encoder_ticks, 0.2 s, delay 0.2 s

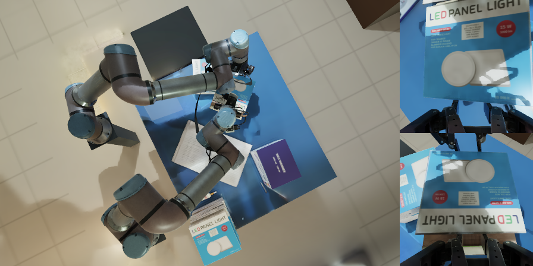R joints 107 -56 84 -137 -82 157, 676 82 120, 25 22 -94, 66 -75 0, 34. L joints 78 -43 58 -111 -101 -54, 819 216 121, 8 -21 -97, -67 72 -21, 45. Camera 434 -78 1420, 4 8 -100, 89 -45 0
3266,1411,3007,491,1114,3840,34,2936,1555,2704,786,898,1429,45

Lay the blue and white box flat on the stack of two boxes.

3281,1419,2989,504,1129,3804,34,2956,1516,2769,753,902,1400,45
